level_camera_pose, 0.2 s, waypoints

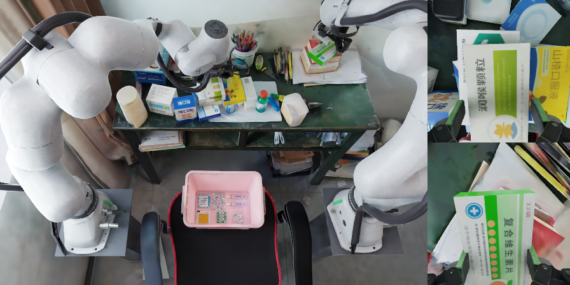R 474 957 905, 0 100 -1, -63 0 78, 75. L -11 956 734, -4 98 20, 98 1 18, 90. Camera 1083, 0 90 44, 100 1 0
R618739476500600499437500578075 L497739433496598520598501518090

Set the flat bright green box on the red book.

R618739476500600499437500578035 L498740434496598520598501519091
